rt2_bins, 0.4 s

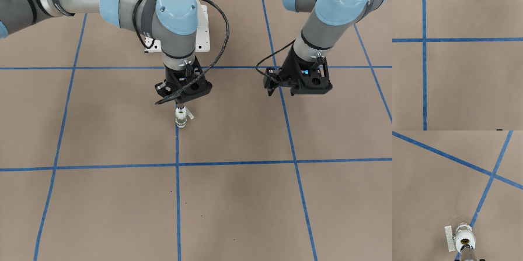R 450 7 176, 0 0 -100, 37 -93 0, 26. L 453 299 204, 0 0 -100, -2 -100 0, 65. Camera 841 5 812, -41 6 -91, 5 100 5

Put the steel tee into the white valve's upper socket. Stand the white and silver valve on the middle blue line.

0 128 127 120 128 128 128 255 128 128 128 128 128 128 69
